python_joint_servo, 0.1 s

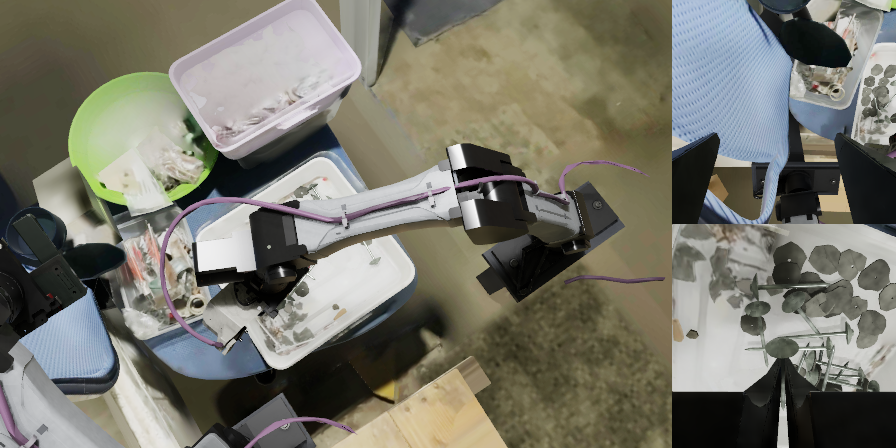R joints 66 129 111 -62 -7 -41, 187 101 72, -5 20 -98, 95 30 1, 2. L joints 11 86 110 -87 5 10, 277 354 316, 46 -1 -89, 0 -100 1, 87. Camera 15 117 1022, 20 -13 -97, -56 -83 0
right.servo_j([1.148, 2.252, 1.932, -1.088, -0.129, -0.723])
right.gripper.move(0.002)
left.servo_j([0.189, 1.508, 1.919, -1.518, 0.093, 0.167])
left.gripper.move(0.087)

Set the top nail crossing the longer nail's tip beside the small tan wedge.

right.servo_j([1.148, 2.210, 1.866, -1.053, -0.126, -0.641])
right.gripper.move(0.000)
